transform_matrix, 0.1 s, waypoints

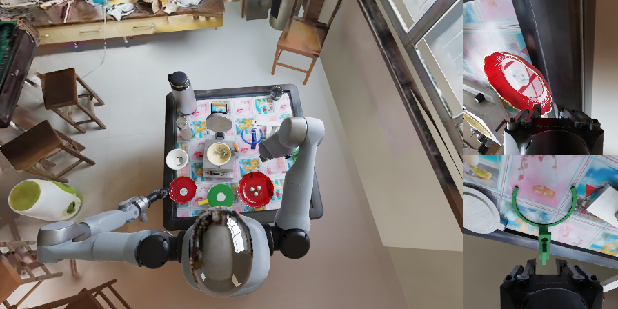R 449 -400 154, 22 -59 -77, 94 35 0, 34. L 319 328 34, 52 -51 -69, 21 85 -48, 23. Camera 19 -27 1361, 34 -2 -94, -8 -100 0
right matrix: -0.271 0.937 0.220 0.449 0.724 0.349 -0.595 -0.400 -0.634 -0.002 -0.773 0.154; gripper: 0.034
left matrix: -0.830 0.210 0.516 0.319 -0.102 0.853 -0.511 0.328 -0.548 -0.477 -0.687 0.034; gripper: 0.023

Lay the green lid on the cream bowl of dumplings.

right matrix: -0.272 0.937 0.219 0.449 0.726 0.349 -0.593 -0.400 -0.632 -0.002 -0.775 0.153; gripper: 0.035
left matrix: -0.833 0.212 0.511 0.295 -0.098 0.852 -0.514 0.349 -0.545 -0.478 -0.689 0.062; gripper: 0.024
